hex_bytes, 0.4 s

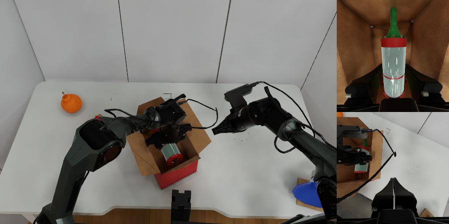R 190 769 547, -21 88 42, 90 0 44, 0. L -4 900 563, -7 99 15, 92 1 39, 56. Camera 980, 0 79 62, 100 0 0

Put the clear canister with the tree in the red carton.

800800800800800800FFF8027F8802800800800DB1
